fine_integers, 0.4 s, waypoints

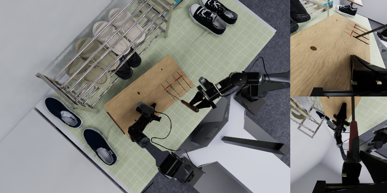R 217 32 308, 23 91 -35, -85 1 -53, 30. L 361 137 103, 10 -81 -58, -94 -27 20, 0. Camera 328 259 1358, 8 -10 -99, -75 -67 1
21657,3218,30844,-16020,11231,4800,3046,36059,13684,10349,19112,-12935,7877,0

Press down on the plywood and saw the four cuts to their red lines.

20954,3369,32182,-16001,10992,4865,0,35987,13765,9469,19333,-12929,7674,55
